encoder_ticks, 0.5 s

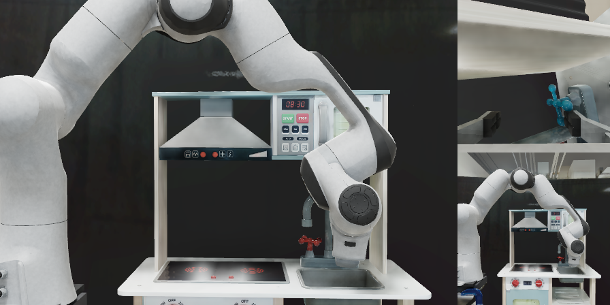R joints 4 42 7 -108 94 114 -8, 594 272 104, 10 96 -26, -12 -24 -96, 78. Camera 389 -884 282, -5 100 -2, 100 5 0
2095,2522,2127,821,3112,3349,1952,78

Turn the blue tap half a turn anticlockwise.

2102,2532,2128,837,3141,3369,1898,78
